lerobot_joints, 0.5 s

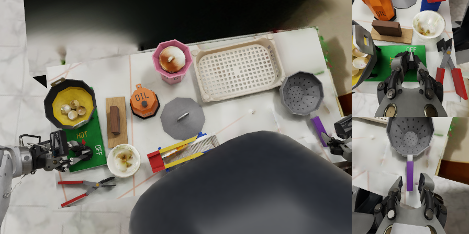R joints -78 16 -12 -117 -5 12 -54, 120 -466 62, 72 3 -69, 3 -100 0, 43. L joints 27 -50 1 -43 106 -51 69, 394 226 48, -18 -81 -56, -98 22 -1, 14. Camera 181 19 1011, 19 -9 -98, -44 -90 0
{"right_j1.pos": -78.0, "right_j2.pos": 16.3, "right_j3.pos": -12.2, "right_j4.pos": -116.7, "right_j5.pos": -4.6, "right_j6.pos": 12.0, "right_j7.pos": -54.3, "right_grip.pos": 36, "left_j1.pos": 26.7, "left_j2.pos": -50.0, "left_j3.pos": 0.9, "left_j4.pos": -43.1, "left_j5.pos": 106.3, "left_j6.pos": -51.0, "left_j7.pos": 69.4, "left_grip.pos": 12}

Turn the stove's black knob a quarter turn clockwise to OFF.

{"right_j1.pos": -78.0, "right_j2.pos": 16.3, "right_j3.pos": -12.2, "right_j4.pos": -116.7, "right_j5.pos": -4.6, "right_j6.pos": 12.0, "right_j7.pos": -54.3, "right_grip.pos": 36, "left_j1.pos": 25.5, "left_j2.pos": -51.3, "left_j3.pos": 2.7, "left_j4.pos": -41.4, "left_j5.pos": 107.5, "left_j6.pos": -50.9, "left_j7.pos": 70.8, "left_grip.pos": 26}
